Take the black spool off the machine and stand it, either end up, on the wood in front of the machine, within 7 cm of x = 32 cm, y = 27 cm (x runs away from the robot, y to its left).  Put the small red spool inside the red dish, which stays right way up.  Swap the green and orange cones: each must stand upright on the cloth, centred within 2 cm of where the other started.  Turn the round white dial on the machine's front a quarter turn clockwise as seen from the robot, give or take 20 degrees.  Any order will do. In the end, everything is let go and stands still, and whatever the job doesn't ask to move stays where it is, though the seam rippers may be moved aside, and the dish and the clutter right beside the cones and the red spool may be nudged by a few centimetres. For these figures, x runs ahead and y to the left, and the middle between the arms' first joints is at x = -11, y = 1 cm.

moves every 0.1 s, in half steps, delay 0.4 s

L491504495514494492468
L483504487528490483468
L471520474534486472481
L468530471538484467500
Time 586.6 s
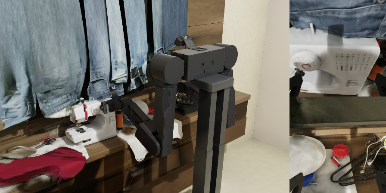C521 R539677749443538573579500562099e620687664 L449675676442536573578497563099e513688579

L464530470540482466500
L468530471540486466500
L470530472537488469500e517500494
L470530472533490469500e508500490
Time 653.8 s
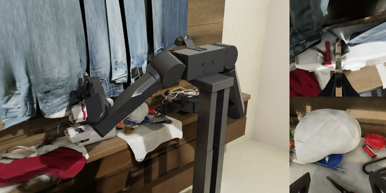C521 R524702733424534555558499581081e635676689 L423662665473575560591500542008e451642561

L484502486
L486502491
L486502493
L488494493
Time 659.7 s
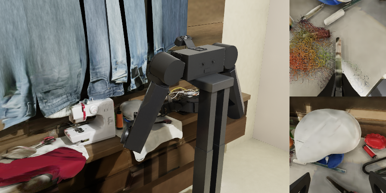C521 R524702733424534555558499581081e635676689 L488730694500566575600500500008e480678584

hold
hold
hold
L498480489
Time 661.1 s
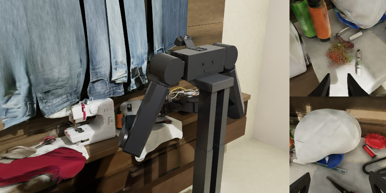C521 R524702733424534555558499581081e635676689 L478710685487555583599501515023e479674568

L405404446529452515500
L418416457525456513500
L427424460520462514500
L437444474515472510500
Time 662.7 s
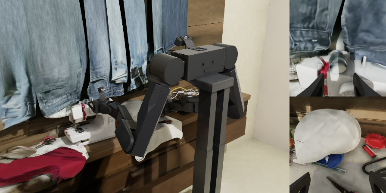C521 R524702733424534555558499581081e635676689 L425668668425508566566502575039e484676565

L496498494
L497498497
hold
hold
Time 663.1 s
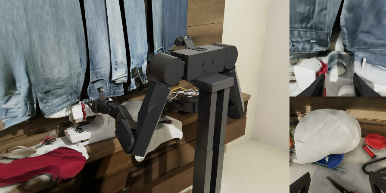C521 R524702733424534555558499581081e635676689 L425668669425508566566501575039e484676566

hold
hold
hold
L497500501
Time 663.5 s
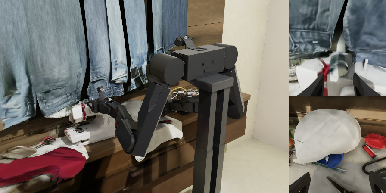C521 R524702733424534555558499581081e635676689 L424667669425507565565501576039e484676567

L494500504
L492502505
L488500508
L488494510
L488494510
L490494511
L490498511
L489496513
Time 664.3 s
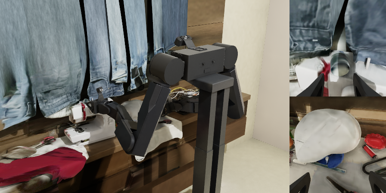C521 R524702733424534555558499581081e635676689 L424669669424508565565501576039e484676567

L489498513
L491498512
L491498512
L497498509
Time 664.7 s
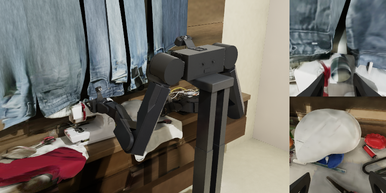C521 R524702733424534555558499581081e635676689 L422668670424508565565501576039e483676569

L497496507
L500496506
L500496506
L500496506
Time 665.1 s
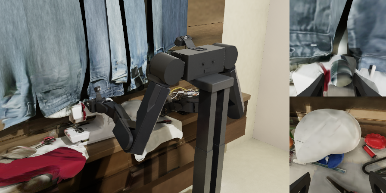C521 R524702733424534555558499581081e635676689 L420668671424508565565501576039e482676570

L500496506
L500496506
hold
hold
hold
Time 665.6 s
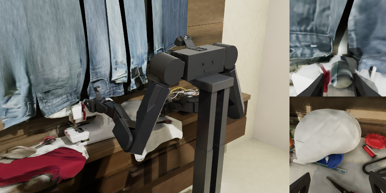C521 R524702733424534555558499581081e635676689 L420668672424508565565501576039e482676570

hold
L502502501500500500495
L502502501500500500495
L502502501500500500493
L500500500500500500493
L502500501500500500493
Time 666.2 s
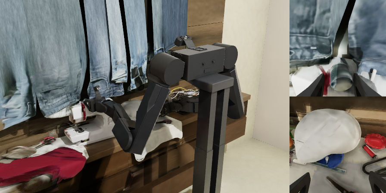C521 R524702733424534555558499581081e635676689 L419668672424507565565501576039e482676571

L500500500500500500493
L502500501500500500495
L500500500500500500495
L502500501500500500507
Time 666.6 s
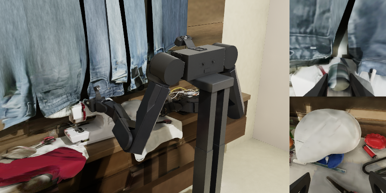C521 R524702733424534555558499581081e635676689 L419668672424507565565501576029e482676571

hold
hold
hold
L511494493
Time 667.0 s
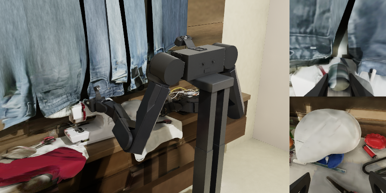C521 R524702733424534555558499581081e635676689 L420668672424507565565500576028e482676571

L519488484
L535490470495500496500
L546498455491500490500
L560504448487508484500
L565502439481512482500
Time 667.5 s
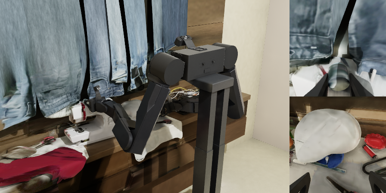C521 R524702733424534555558499581081e635676689 L420667672424507564565500576028e482676570

L554512447475526480500
L542526467474538478500
L513530471471540487500
L504536478470542489500
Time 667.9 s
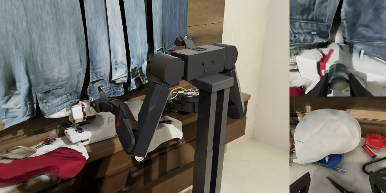C521 R524702733424534555558499581081e635676689 L430669665427522565567499575028e484675563

L501546481467542490500
L493554485465540491500
L490548492465540496500e440446506
L492548493465540496500
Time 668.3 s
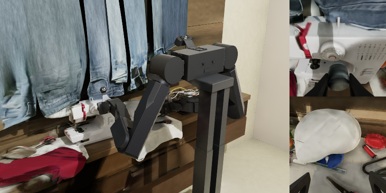C521 R524702733424534555558499581081e635676689 L441675662455545577586497551028e477665551

L493554491463540497500
L488556491460540500500
L484554492459536502500
L483556494459536506500
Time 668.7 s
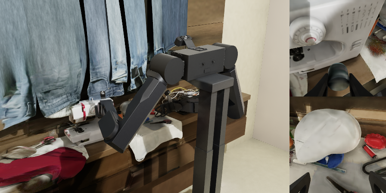C521 R524702733424534555558499581081e635676689 L444684661482563576597499524028e467654548

L485560494458534510500
L484560496457532512500
L492560504457532512500
L490562503456530516500
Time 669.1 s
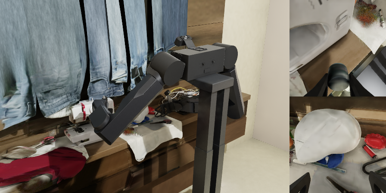C521 R524702733424534555558499581081e635676689 L446695660506581558600499492028e457648556

L489558502465524515500
L491554501472520513500
L493544495480510508500
L493534497490504505500
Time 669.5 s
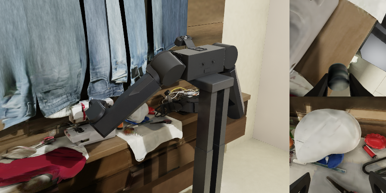C521 R524702733424534555558499581081e635676689 L445708659509597523593500462028e450647572

L491530497494502504500
L493528497
L496528499
L496528499
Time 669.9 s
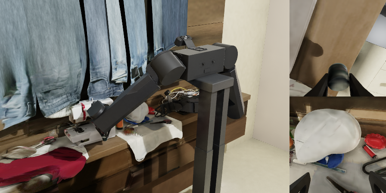C521 R524702733424534555558499581081e635676689 L445717659504600505587499451028e449648583

L498530495
L498530493
L501520492
L501510492
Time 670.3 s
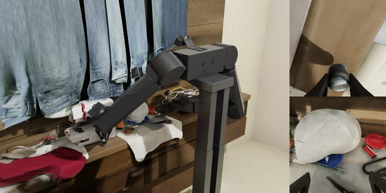C521 R524702733424534555558499581081e635676689 L444723659502600504586500450028e450650586

L501506492
L500506494
L501506492
L501506492
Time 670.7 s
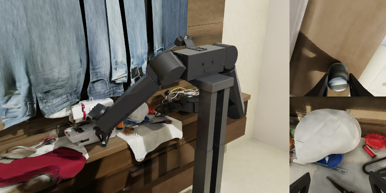C521 R524702733424534555558499581081e635676689 L444727660502600504587500450028e450651588

L500504494
L500504494
L500504494
L500504494
L500504496
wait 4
L500500500500500500524
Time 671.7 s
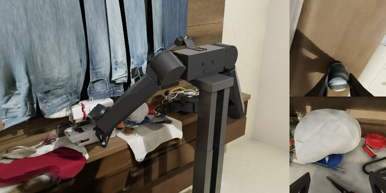C521 R524702733424534555558499581081e635676689 L444728659502600503587500450028e451651587

L500500500500500500524
L500500500500500500515
hold
hold
hold
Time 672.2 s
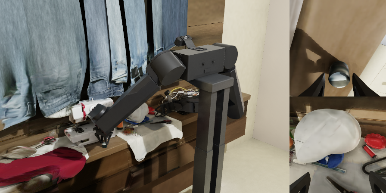C521 R524702733424534555558499581081e635676689 L444728659502600503587500450037e451651587

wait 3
L500478500
L500458500
L505440508507498498500
L501428513511494498500
L515432518524480492500
